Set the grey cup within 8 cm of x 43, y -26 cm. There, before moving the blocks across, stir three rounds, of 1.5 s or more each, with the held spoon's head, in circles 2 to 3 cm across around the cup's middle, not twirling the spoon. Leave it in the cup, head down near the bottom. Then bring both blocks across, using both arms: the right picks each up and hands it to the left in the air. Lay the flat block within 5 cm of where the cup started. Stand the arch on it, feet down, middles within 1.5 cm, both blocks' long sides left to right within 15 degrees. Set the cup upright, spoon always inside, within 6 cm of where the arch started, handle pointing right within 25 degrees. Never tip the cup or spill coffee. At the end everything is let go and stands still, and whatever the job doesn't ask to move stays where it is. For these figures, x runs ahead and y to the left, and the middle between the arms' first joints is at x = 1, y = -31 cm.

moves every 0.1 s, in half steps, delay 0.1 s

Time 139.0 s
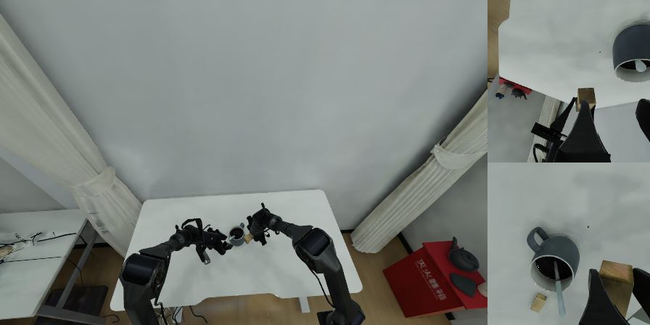C547 R507740352488599510551515415035 L478730340562577518447523581051

R480482474 L527488490
R481484479504496502490 L525488490
R481482481504496502490 L525488490500498498500
R481484485504494502490 L523488492
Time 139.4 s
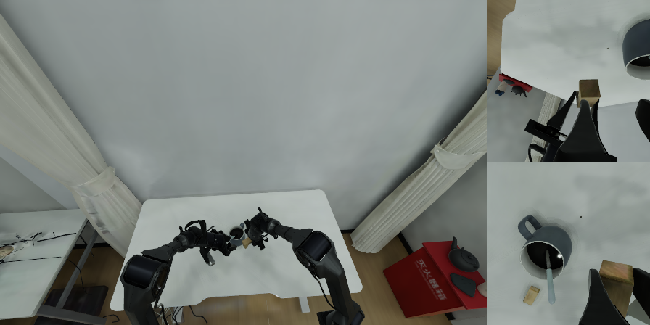C547 R505738347488599510553514416035 L483728339562576518446525580051

R481486487504496502490 L519488493
R483486487 L519488493500498496500
R485486485504496502490 L518488495
R485486485504496502490 L518488495
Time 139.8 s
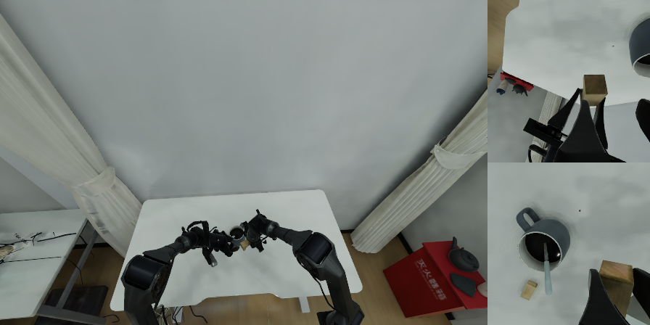C547 R504737345488599510554515417035 L485728338563576518446526580051

R487488489 L514490495
R488490495 L508490497
R492492499 L506490500
R492492501 L504492500
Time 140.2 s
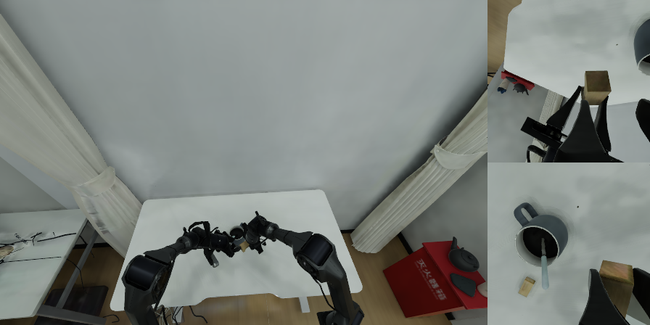C547 R503736343488599510555515418035 L487727338563575518446526580051

R492492501 L504492500
R492492501 L504492500
R494492502 L504494498
R496494502 L502496498
R496496502
hold
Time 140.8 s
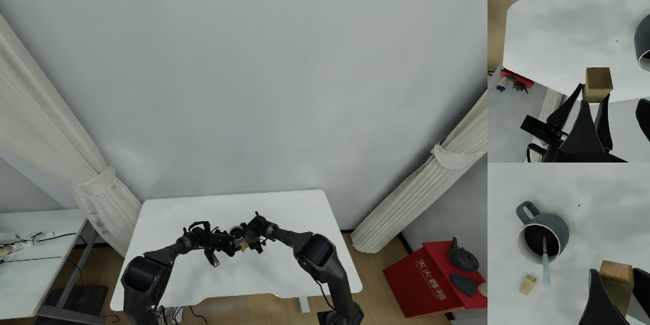C547 R502736343488599511555516418035 L487726338564575519446526580051

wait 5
L508508499
L514518499
L524530502
L528542502498502500500
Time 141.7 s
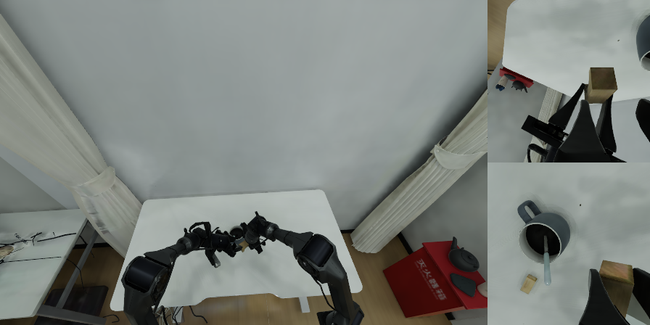C547 R502735343487599511555517418035 L489727338564574520445526579051

L528546504
L529540508
L523530512
L519522511
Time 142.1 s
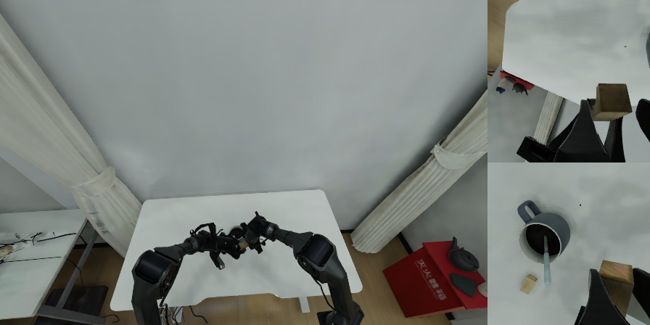C547 R502735343487599511555517418035 L493733337564575518446527579051

L511514509
L508508507
L504506506
L504506504
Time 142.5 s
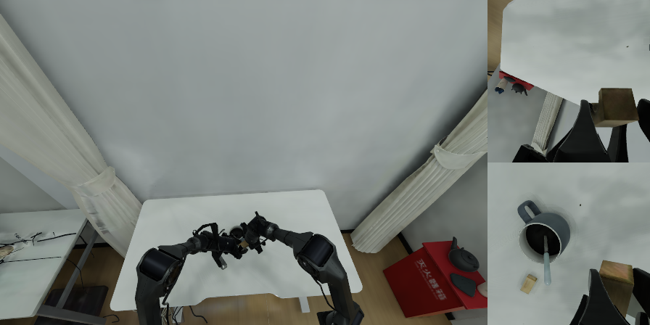C547 R502735343487599511555517418035 L494735338564575519445527579051

L504506504
L502506504
L502504504500502500462
L502502502500502500462
L500500502500502500475
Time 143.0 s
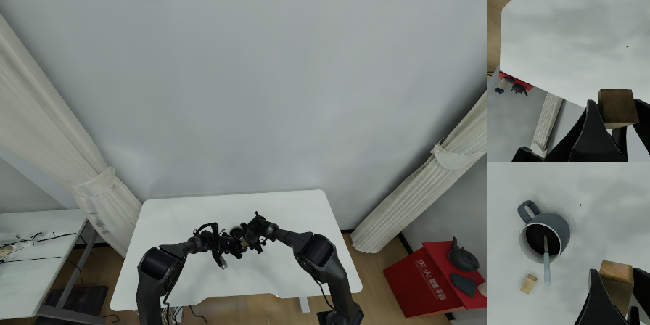C547 R502735343487599511555517418035 L495735338564575518446527580033

L500500500500502500485
L500500500500500500485
L500500500500500500485
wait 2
R500502498498500500514
R500502498498500500513
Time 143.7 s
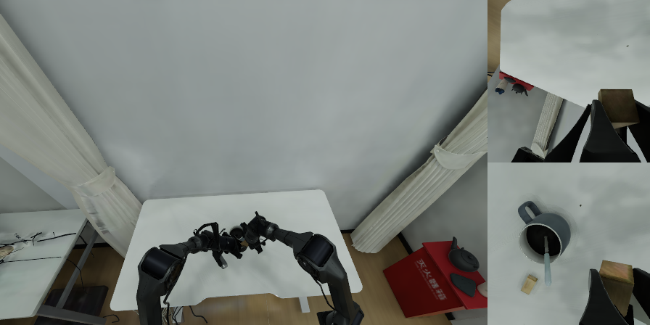C547 R502735343487599512555517418036 L495735339564575518446526580028

R500500500500500500511
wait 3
R502482496
R506462494
R506448496 L482496503
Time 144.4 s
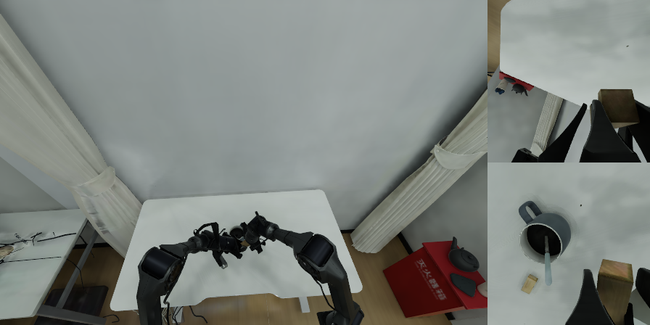C547 R502734343487598512555517418047 L495736339564575518446526580028

R506444498 L465492508
R499462512500484498500 L447490512504502500490
R494482524500470496500 L435488511506504502490
R490496527502458496500 L427488513508506503490
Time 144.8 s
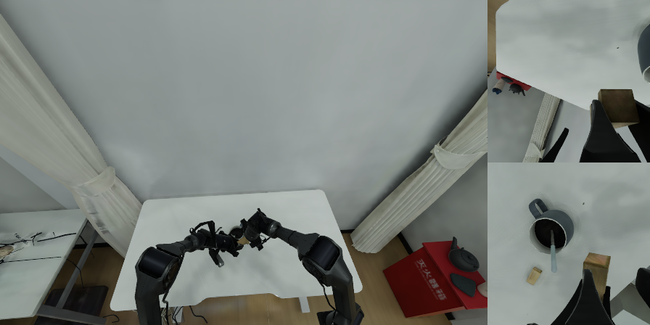C547 R501726344486598512559519421047 L489735341563575520445526579028

R494510526500454494500 L423488515510508503490
R498516522500452494500 L419494514512512505490
R499516520500452494500 L419498514512516505490
R497516520502452494500 L419502516512518505490
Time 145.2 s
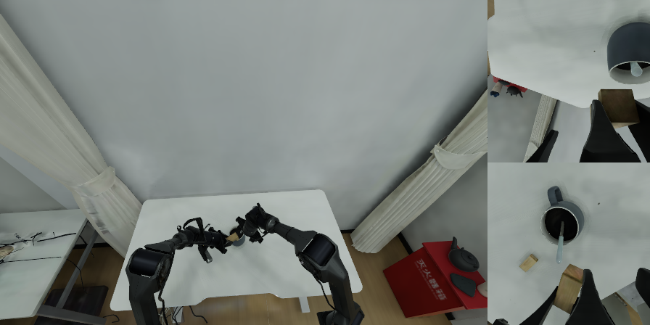C547 R499726348484598511577519439047 L476735345562575522446521582028

R495516518502452494500 L420504518514520505490
R497516518502450494500 L422512521514522507490
R497514518502450496500 L422518521514524507490
R499514518502450496505 L424524521512526507490
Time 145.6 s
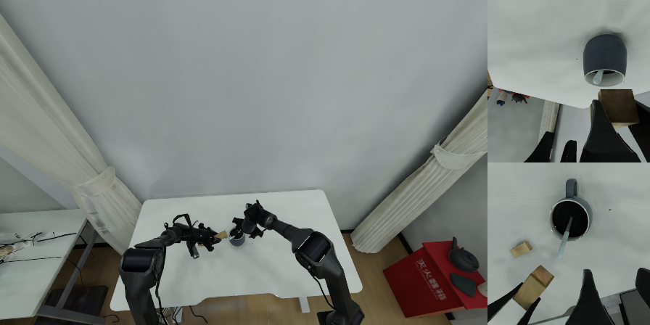C547 R497727351482598508591519463047 L463735349561576522453513587028

R497514516502452496505 L426530519512528505490
R497514516504452496507 L430536519510530505490
R497514514504452496505 L431540517510530505490
R497514516504452498507 L435544515508530505490
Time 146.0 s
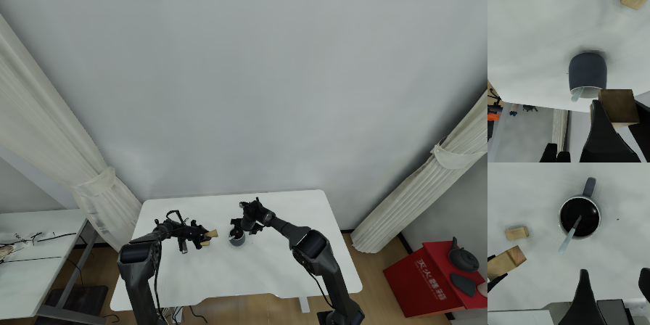C547 R495728354481598506598519490055 L451741353561577518465506593028

R497514516504452498505 L437548516508530505490
R497516516504450498507 L447558512506530502490
R497514514504450498505 L453566509504530502490
R497516514504452498506 L466566504502528500490
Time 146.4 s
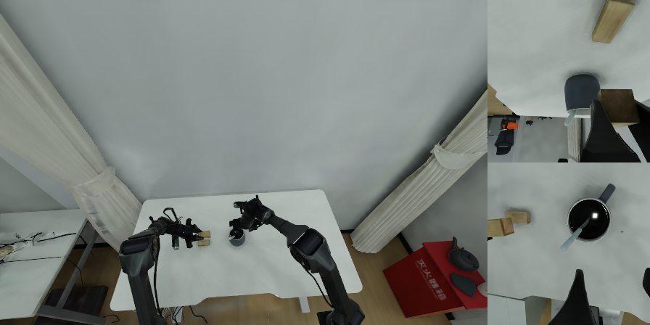C547 R493729356479598504596520518063 L440749357562578512479502598028

R497514514504452500500 L472564502500524500490
R497516514506452500506 L482558499500518500490
R497516514506452500505 L488554499500514500490
R497516514506452500507 L494534498500508498490
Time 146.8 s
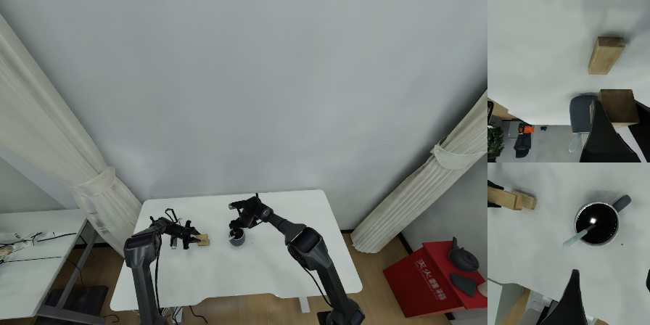C547 R492730358478598501587519545070 L436760358562578506489501599028

R497516514506452500505 L496516496
R497516514506452500506 L498502496
R497516514506452502500
R495516512508452503507
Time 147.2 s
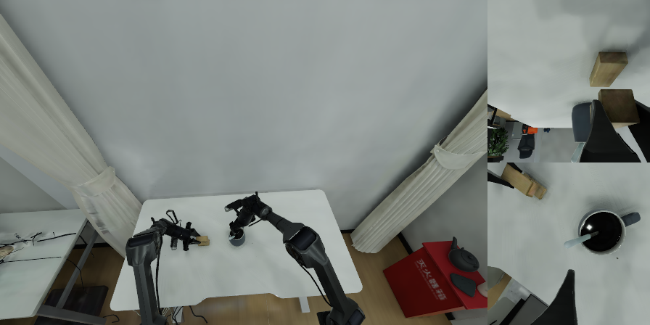C547 R490731360476597499571518568078 L435764358562578504491501600028

R497518512508452503505 L500498496
R495518512508452503506
R497518512508452503500
R497520512508452503507
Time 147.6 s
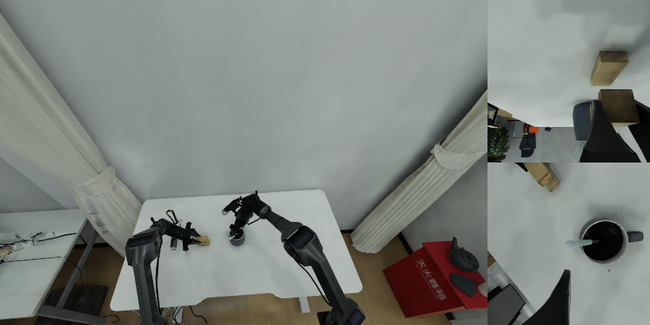C547 R488733362474597498550515585086 L435764358563578504492501600028

R497520512508452505505
R497522512508452505508
R497522512508452505505
R497524510508452505506
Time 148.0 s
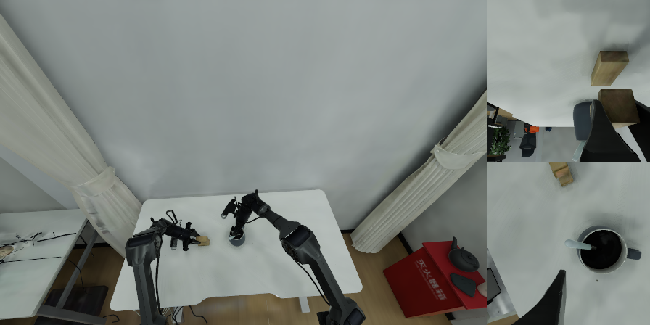C547 R487735364472596495524512596095 L435764357563578504492501600028

R497524510508452505500
R497526508508452505500
R499528508508452505500
R500530506508454507500
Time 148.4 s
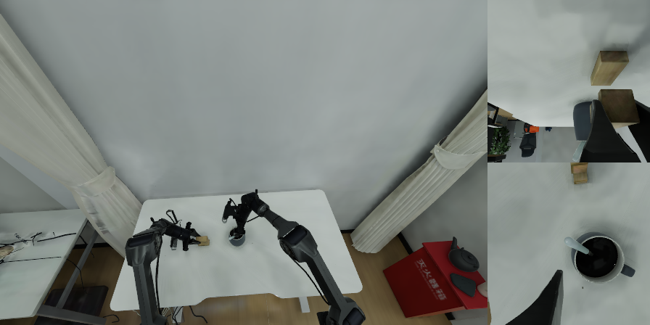C547 R485738365471595493497506600099 L435764357563578504492501600028

R502530506508458507500
R504524504506468504500
R504522504504480502500
R504522504502486502500
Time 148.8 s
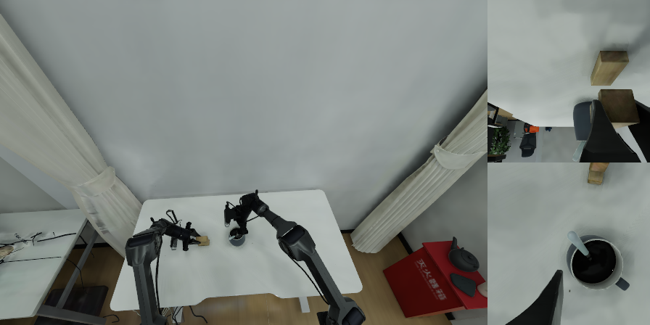C547 R484741365469595490474502597099 L435764357563578504492501600028

R504524504500490502500
R504526504500490502500
R504522506500494502500
R504516506
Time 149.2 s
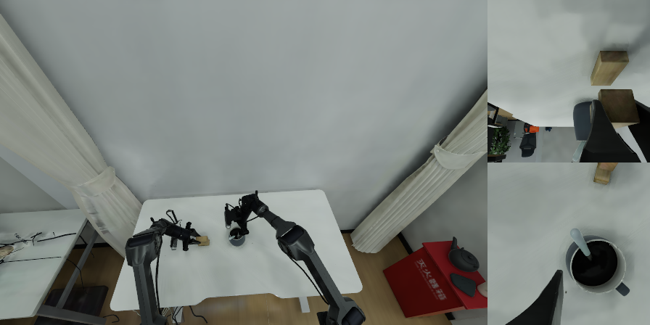C547 R484744365469595489467500594099 L435764357563578504492501600028

R504510504
R504508504
R504508504
R504508504
R504506504
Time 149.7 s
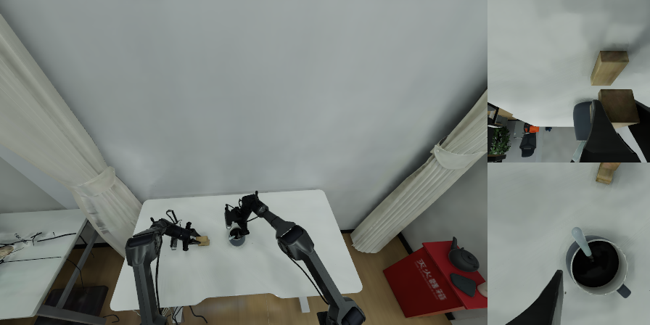C547 R484745365469594488466501594099 L435764357563577504492501600028

R504504502
hold
hold
hold
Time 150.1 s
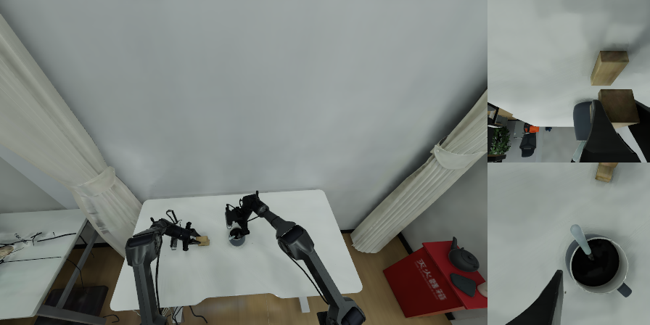C547 R485745366469594488467501594099 L435764357563577504492501600028

hold
R498518498 L502506506
R496538494 L503514512
R496560494 L503526512
R498578494 L503532512502500502490
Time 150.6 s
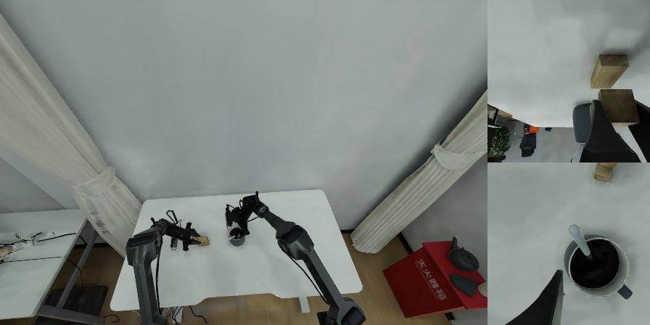C547 R485748366468594489467500594099 L435765358563577504492502600028

R498578494 L503528508
R496570494 L501522510
R496552496 L501514514
R496536496 L501508516
